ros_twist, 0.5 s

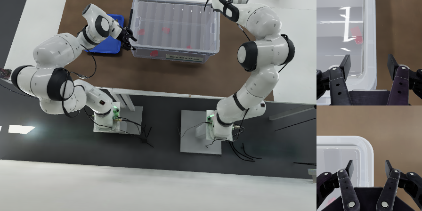R 688 -317 182, 25 0 -97, -2 -100 -1, 63. L 379 220 177, -1 -61 -80, -100 2 -1, 61. Camera -277 30 1180, 26 1 -97, 8 -100 1

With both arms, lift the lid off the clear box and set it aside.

right_twist: {linear: {x: 0.000, y: 0.001, z: 0.001}, angular: {x: 0.00, y: -0.01, z: 0.00}}
right_gripper: {position: 0.000}
left_twist: {linear: {x: -0.001, y: -0.001, z: -0.001}, angular: {x: 0.00, y: 0.01, z: -0.01}}
left_gripper: {position: 0.000}
